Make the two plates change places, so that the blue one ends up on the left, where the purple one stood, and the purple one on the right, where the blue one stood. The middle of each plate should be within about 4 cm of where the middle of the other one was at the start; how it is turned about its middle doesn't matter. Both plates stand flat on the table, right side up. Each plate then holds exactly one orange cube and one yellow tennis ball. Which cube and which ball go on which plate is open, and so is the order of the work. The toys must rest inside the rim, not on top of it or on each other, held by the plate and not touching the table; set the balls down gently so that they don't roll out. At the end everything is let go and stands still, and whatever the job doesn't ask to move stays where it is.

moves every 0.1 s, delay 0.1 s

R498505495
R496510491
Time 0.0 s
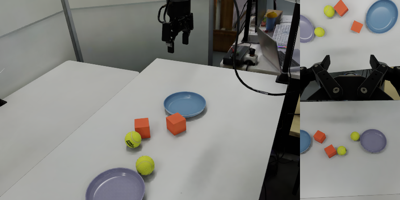C534 R516598466497600497561504579089e607561395

R489524478499502501500
R483535465499504503500
R478548449497510506489
R477557437495514508489
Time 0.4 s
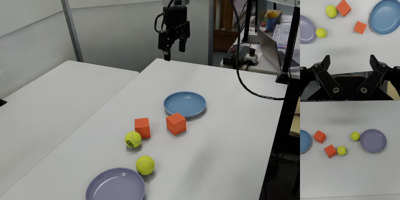C534 R511605462496600496561505579089e608560393

R479563431493520511478
R481566429492524513488
R483566430491527515476
R485566431491529516487
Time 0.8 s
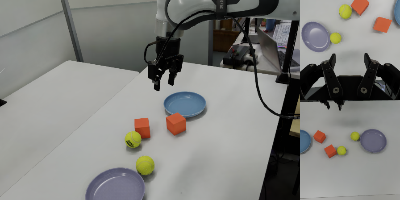C534 R500624443484598490573518566066e613558385

R486565432491530516478
R486565433491530516490
R486565435491528515491
R485565437491527513500
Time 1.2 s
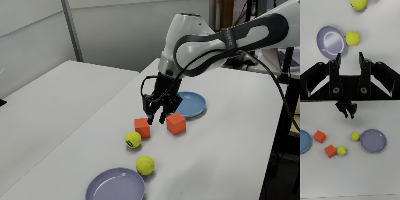C534 R492642425467594487582535545044e619557378

R485564442493523511500
R483563446494519509500
R483557456496513506500
R483552465497509503500
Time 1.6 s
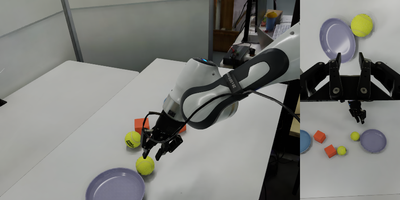C534 R486664404451587490584550521044e616557376

R486539480498506501500
R488529489498504501500
R491515496498503501500
R493505498
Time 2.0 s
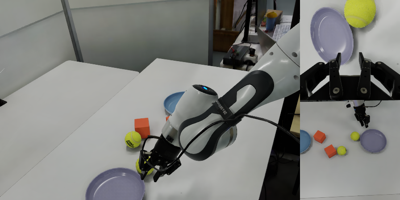C534 R483677397450586492585550516044e608559379

R493499498
R494496498
R494496497
R495497497
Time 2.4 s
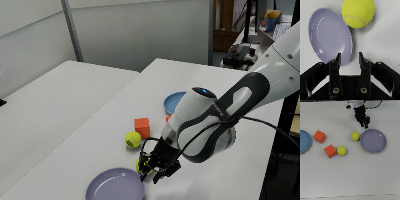C534 R483678397450586492585551514044e606559380

R495497497
R495497497
R495497497
R495497497
R495497497
R495498498
R497499499
hold
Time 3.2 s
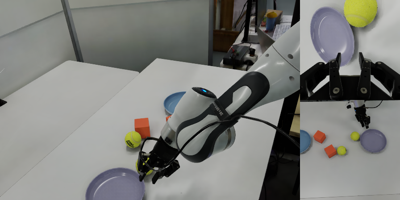C534 R482677397449586491585551514044e606559380

hold
hold
R498503502
R496504504
R496505505
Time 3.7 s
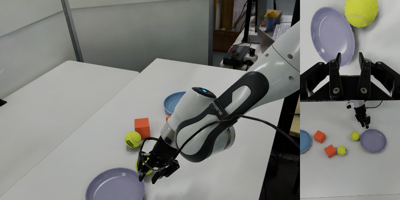C534 R482677397449586491584552514044e606559380

R496506506
R496507508
R496507508
R496508508
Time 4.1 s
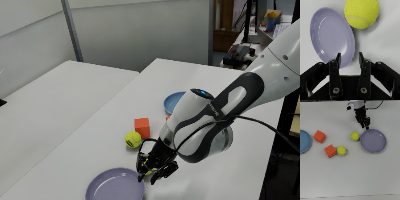C534 R481679397449586491584552514044e604560381

R496509508
R497508508
R497509508
R497509507
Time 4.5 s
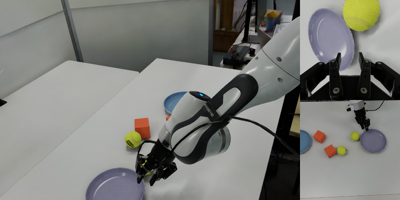C534 R480681398449586491584552514044e602560382

R497508507
R497508506
R498509505
R498508504
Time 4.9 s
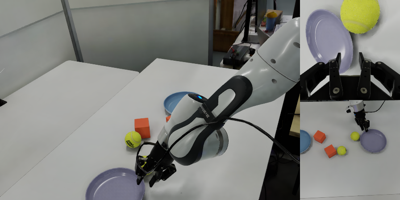C534 R479684399449586491584552514044e599561383

R498509503
R497509502
R497508502
R497508503
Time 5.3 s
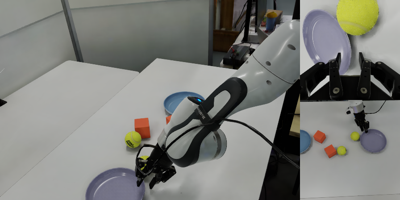C534 R479687399449586491585552514044e597562384

R497508503
R497508503
R497508503
R497509504
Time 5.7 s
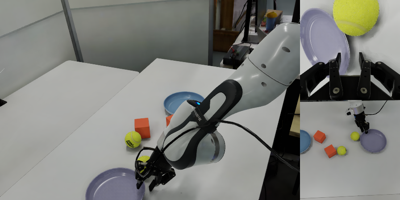C534 R478689399449586491585551514044e595563385

R497508504
R498509504
R500500500
R500500500
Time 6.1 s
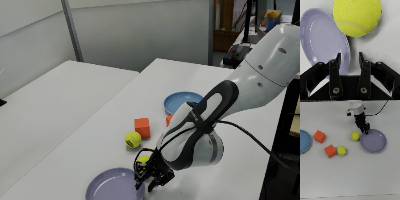C534 R477690399448585491584552514044e594564386

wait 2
R503497501
R505495502
R505495502499500499460
R505495502499500499460
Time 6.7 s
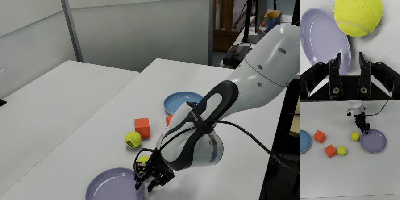C534 R477690399448585491584552515043e594564386

R505495502499500499460
R505495502499500499474
R505495502499500499490
R506497502499500498494
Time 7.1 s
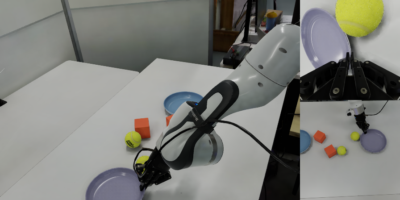C534 R477689399448585491584552515006e594564386

R506499502499501499494
R506500501500501499494
R505500500
R505500499
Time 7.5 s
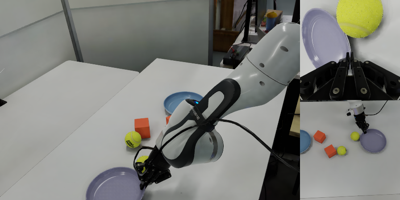C534 R477688399449585491584552515006e595563386

R505501500
R505501500
R505494500
R505486500
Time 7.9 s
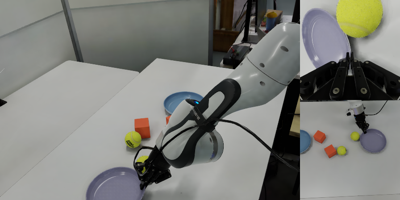C534 R477688399449585491584552515006e595563386

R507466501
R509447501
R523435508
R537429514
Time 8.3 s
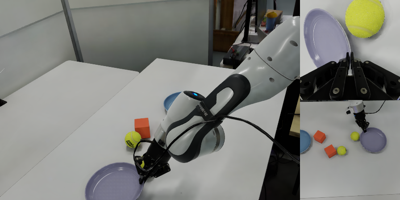C534 R477683400450586490585551515006e599562384

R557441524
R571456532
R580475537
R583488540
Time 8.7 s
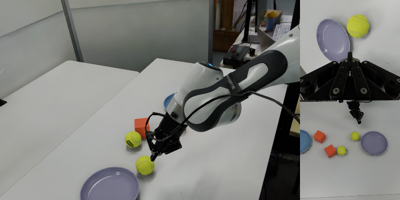C534 R490663409450586491585551513000e619557376

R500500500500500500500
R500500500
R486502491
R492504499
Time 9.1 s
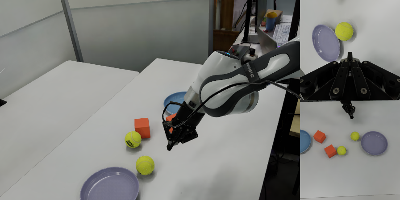C534 R501661414451587491586550513000e629557371

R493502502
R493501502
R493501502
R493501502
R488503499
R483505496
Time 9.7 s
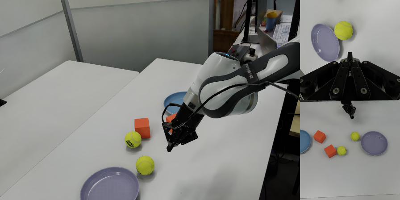C534 R501662414451587491586550513000e628557371

R468512487501502501522
R455518478501503501522
R442527468500506502540
R433534464500507502529
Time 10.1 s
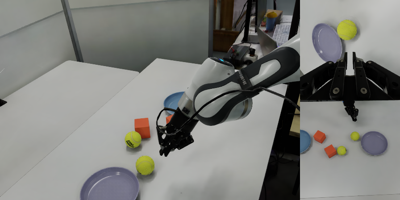C534 R495664411450586493586550512018e622557374

R437537468500506502522
R443538473499504501511
R458531483
R469524490
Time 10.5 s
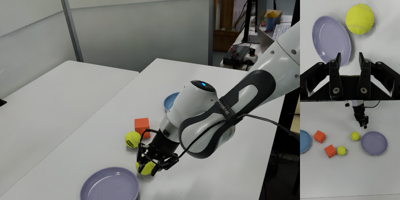C534 R480675401450586495586551507044e607559380

R480512495
R486504495
R490498495
R492496495
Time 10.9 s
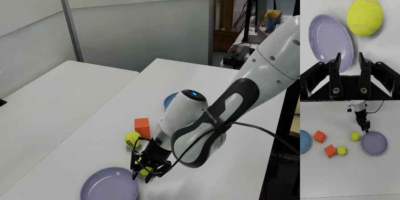C534 R476680401450586495586550506044e600561384

R494497494
R494498494
R495498494
R495498494
R495498494
R495498494
R495498494
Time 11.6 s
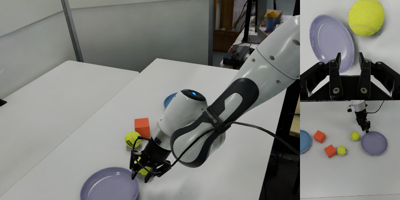C534 R475680401449586495586551506044e600561384

R495498495
R496499497
R498500499
hold
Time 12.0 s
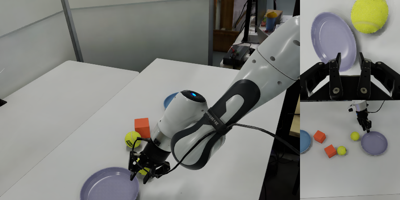C534 R474679399449586495586551506044e600561384

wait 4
R496506501
R493511501
R492519501
R491525500
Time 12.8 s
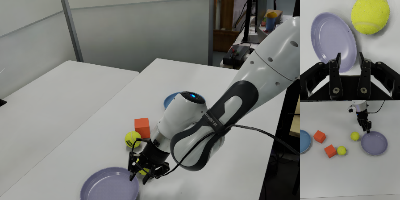C534 R473680399449586495585552506044e598562385

R492525500
R493523499
R496516499
R500511499
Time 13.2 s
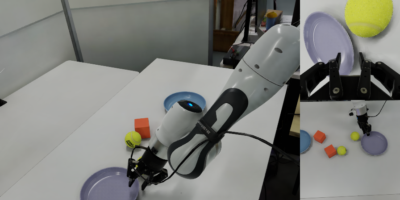C534 R472687399449586496586551505044e593564387

R501505500501498501460
R501501502501498501460
R502500503501498500460
R503500505501498500474
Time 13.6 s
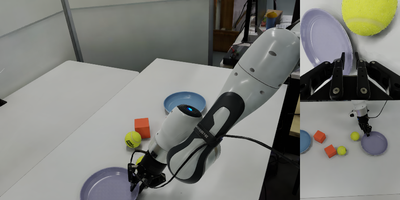C534 R471690398448585495585552505018e591565389

R503500504501498500490
R503500504501498500493
R503500504501499500493
R504500504501499500493
R504500504
R504500504
R504500504
R504500504
R504500504
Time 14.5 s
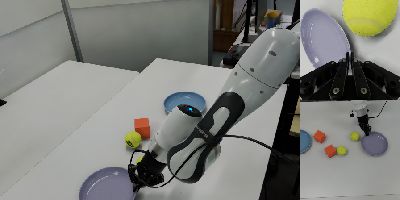C534 R471689398448585496585552505007e591565389

R504501503
R503501502
R503501501
R503501500
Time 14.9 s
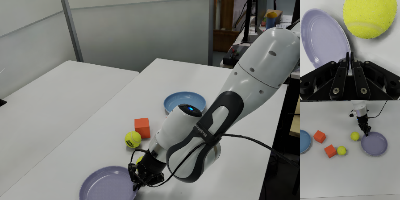C534 R471689399448585496585553506006e591565389

R503501500
R503501500
R503501500
R503501500
R503501500
R503501499
R503501499
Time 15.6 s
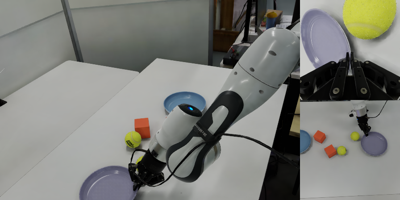C534 R471689399448585496585553506006e591565389

R503501499
R503501499
R503501499
R503501499
R503501499
R503501499
R502501499
R502501499
R501501498
R501501498
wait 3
R501494498
R501488499
R503469501
R505452504
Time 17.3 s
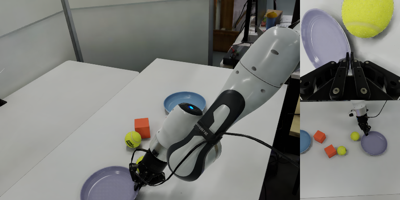C534 R472688399449586495585552506006e593564388

R517436512
R529426518
R546431526
R558439531502501502494
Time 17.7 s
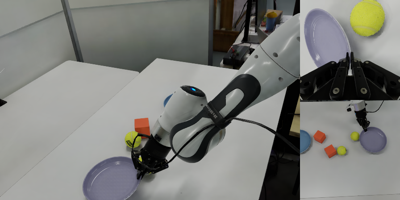C534 R476677401450586494586550507006e601561383

R567454536502501502494
R571465538502501502494
R573476539502501503494
R573482539502501503494
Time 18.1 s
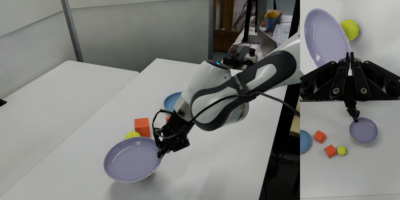C534 R494665411451587494587550506006e622557374

R572488539502501503494
R571492539502501503494
R569499538502500503494
R568506537502500503494
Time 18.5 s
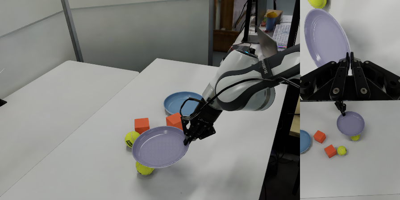C534 R516664423451587494587549506006e637558367

R562519534502500503494
R557531531502501503494
R540540524502501502494
R525544521502501502494
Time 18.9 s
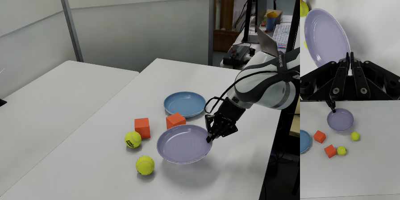C534 R539673432450586493586551506006e645560365

R509540518503501501494
R499536516503501500494
R494528516504501500494
R493521516504502499494
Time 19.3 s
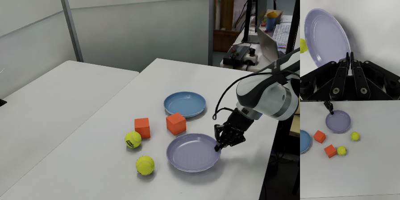C534 R545685433448585492585553506006e643558371

R491513519504502499494
R490509520504502499494
R492507520504502498494
R494507519504502497494e478497512
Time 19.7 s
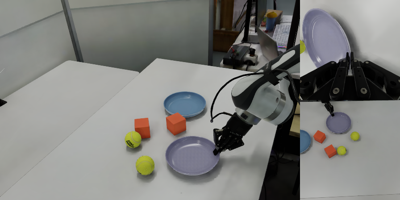C534 R544688433446584492584554506006e639558376

R495506518503502497494
R496506517503502497494
R497505517503502497494
R498505517503502497494
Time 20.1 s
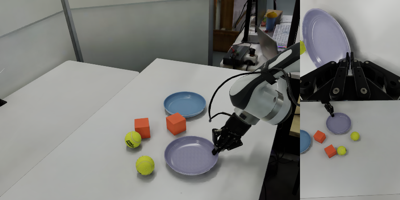C534 R543689434446584492584554506006e638557377

R498505516503502497494
R498505516503502497494
R498502516503502497514
R498500516503502497510
R498500516503502497528
